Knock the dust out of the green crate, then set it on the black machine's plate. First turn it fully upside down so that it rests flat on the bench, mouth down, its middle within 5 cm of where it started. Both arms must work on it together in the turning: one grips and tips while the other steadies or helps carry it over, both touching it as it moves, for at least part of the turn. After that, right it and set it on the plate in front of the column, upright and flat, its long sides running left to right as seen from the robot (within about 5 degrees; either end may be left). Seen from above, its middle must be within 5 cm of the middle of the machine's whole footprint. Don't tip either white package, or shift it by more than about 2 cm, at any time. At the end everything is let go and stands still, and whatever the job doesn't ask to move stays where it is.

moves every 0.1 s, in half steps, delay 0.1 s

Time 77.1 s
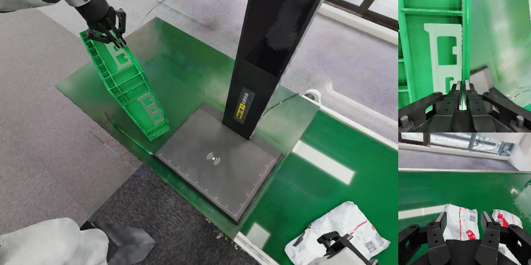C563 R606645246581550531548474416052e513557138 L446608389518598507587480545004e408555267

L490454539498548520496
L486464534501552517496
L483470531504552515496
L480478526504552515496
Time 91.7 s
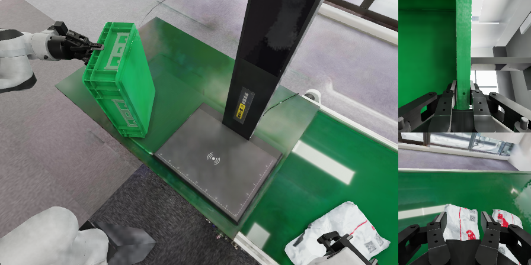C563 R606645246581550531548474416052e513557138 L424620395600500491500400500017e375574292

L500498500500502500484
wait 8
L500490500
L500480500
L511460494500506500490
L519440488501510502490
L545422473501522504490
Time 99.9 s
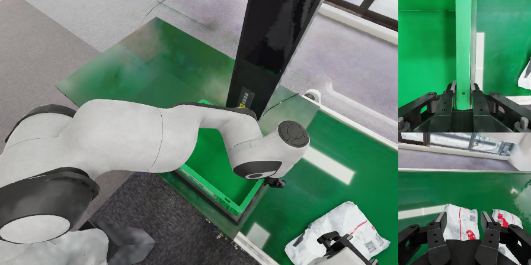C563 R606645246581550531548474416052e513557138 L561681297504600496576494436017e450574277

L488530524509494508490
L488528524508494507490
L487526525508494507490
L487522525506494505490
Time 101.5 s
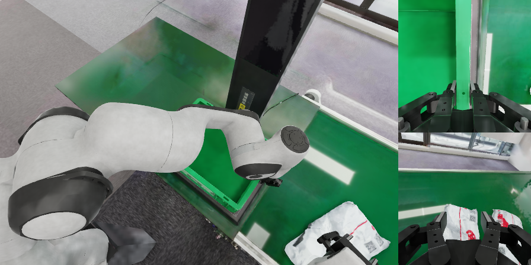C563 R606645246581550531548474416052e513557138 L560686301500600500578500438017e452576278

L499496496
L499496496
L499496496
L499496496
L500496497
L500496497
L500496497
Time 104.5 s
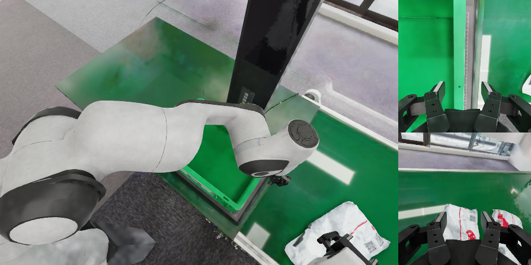C563 R606645246581550531548474416052e513557138 L562675300501600500579499439055e450574275

L467424480
L468444482498506504500
L469470486497506502500
L471486489497506502500
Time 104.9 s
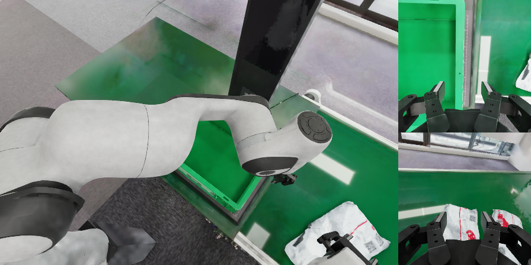C563 R606645246581550531548474416052e513557138 L561665298501600501579500439055e447570272

L474494492497504502500
L474494492497504502500
L474494492
L475492494
L476492496
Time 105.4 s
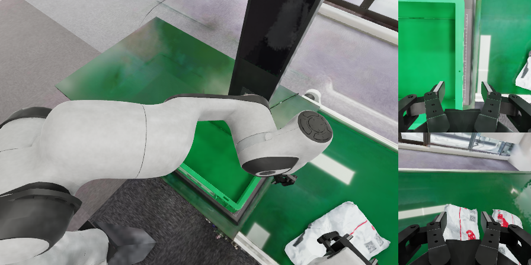C563 R606645246581550531548474416052e513557138 L560666297501600500579500439055e447569272

L480492498
L486494498
L493496498
hold
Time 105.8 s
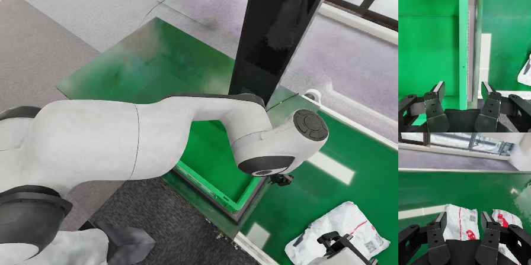C563 R606645246581550531548474416052e513557138 L557664297500600500578500438055e445568271

L504502499
L506504501
L506504501
L506502501
L506502501
L506502501
L506502501
L506502501
L506502501
L506502501
L506502501
L506502501
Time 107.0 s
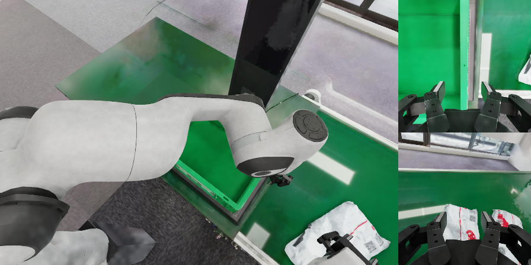C563 R606645246581550531548474416052e513557138 L557664297500600500578500438055e445567270

L506500501
L506500501
hold
hold
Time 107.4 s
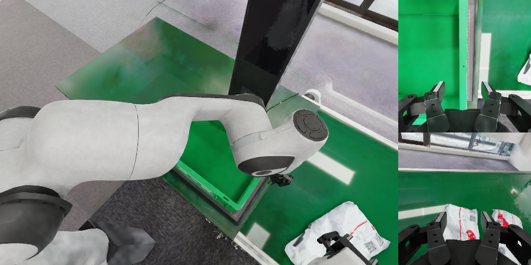C563 R606645246581550531548474416052e513557138 L557665297500600500578500438055e445568271

hold
hold
hold
hold
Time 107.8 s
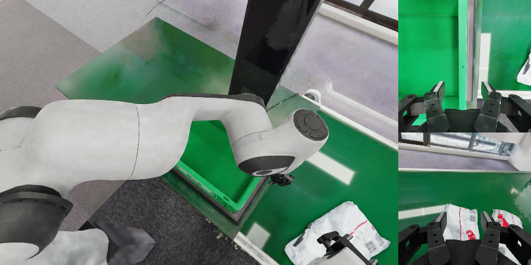C563 R606645246581550531548474416052e513557138 L558665297500600500578500438055e445568271

done
